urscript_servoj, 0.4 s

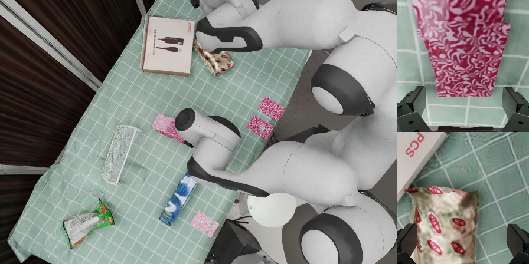R joints 0 21 -14 -123 8 143 -40, 554 -384 87, 0 0 -100, -40 -92 0, 85. L joints 82 -42 -121 -130 -59 111 -46, 292 -55 18, -46 -4 -89, 9 -100 0, 74. Camera 328 61 1126, 8 -11 -99, -84 -55 0
servoj([0.0000, 0.3701, -0.2371, -2.1458, 0.1396, 2.4988, -0.7061]) # right
rq_move(1) # right
servoj([1.4337, -0.7315, -2.1147, -2.2680, -1.0324, 1.9339, -0.8032]) # left
rq_move(34) # left

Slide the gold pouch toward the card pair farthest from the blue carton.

rq_move(0) # right
servoj([1.4305, -0.7315, -2.1131, -2.2680, -1.0322, 1.9338, -0.8032]) # left
rq_move(41) # left
